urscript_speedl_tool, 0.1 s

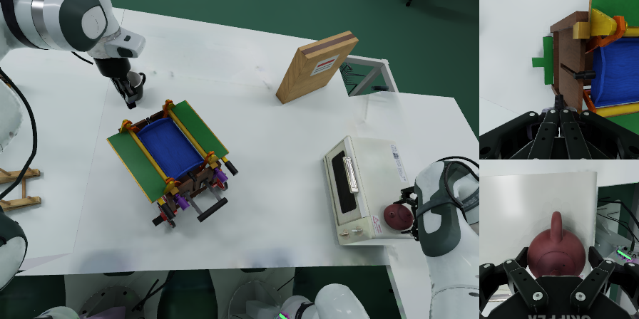R 630 652 161, 1 100 -2, -3 -2 -100, 87. L -204 618 451, 15 97 -18, 62 -24 -75, 0. Camera 868, 17 89 43, 98 -19 0

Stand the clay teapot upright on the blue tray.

speedl(in_tool([0.000, 0.001, 0.004, 0.00, 0.00, 0.00]), a=5) # right
rq_move(1) # right
speedl(in_tool([0.000, 0.000, 0.000, 0.00, 0.00, 0.00]), a=5) # left
rq_move(254) # left
